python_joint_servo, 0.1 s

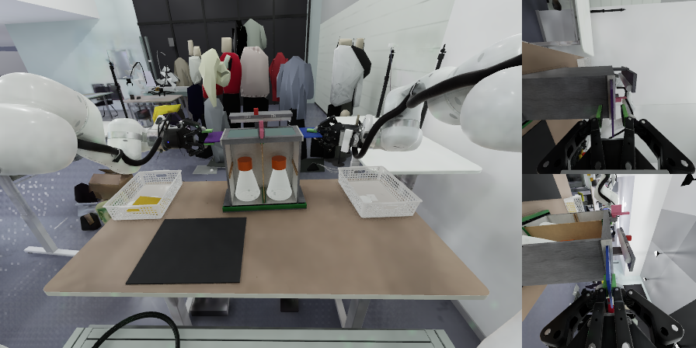R joints -1 19 -1 -103 98 101 148, 695 -193 292, 26 97 1, 0 -1 100, 5. L joints -8 27 15 -92 -95 85 30, 677 178 290, 5 -100 0, 0 0 100, 36. Camera -102 -43 547, 88 4 -47, 3 -100 -4
right.servo_j([-0.020, 0.337, -0.018, -1.802, 1.719, 1.762, 2.584])
right.gripper.move(0.005)
left.servo_j([-0.140, 0.476, 0.253, -1.611, -1.652, 1.483, 0.530])
left.gripper.move(0.036)

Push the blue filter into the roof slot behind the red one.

right.servo_j([-0.014, 0.336, -0.013, -1.805, 1.726, 1.772, 2.578])
right.gripper.move(0.000)
